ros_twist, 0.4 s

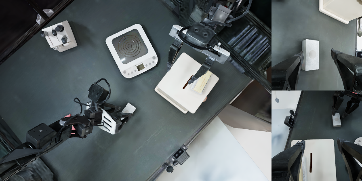R -107 -151 218, -23 78 -59, 97 18 -14, 58. L -61 36 54, -31 -68 -67, -80 -19 57, 55. Camera -103 15 717, 10 -9 -99, -70 -71 0

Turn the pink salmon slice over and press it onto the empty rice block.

right_twist: {linear: {x: 0.090, y: 0.082, z: 0.009}, angular: {x: 0.66, y: 0.05, z: -0.20}}
right_gripper: {position: 0.058}
left_twist: {linear: {x: 0.021, y: 0.046, z: 0.109}, angular: {x: -0.06, y: -0.20, z: 0.45}}
left_gripper: {position: 0.056}
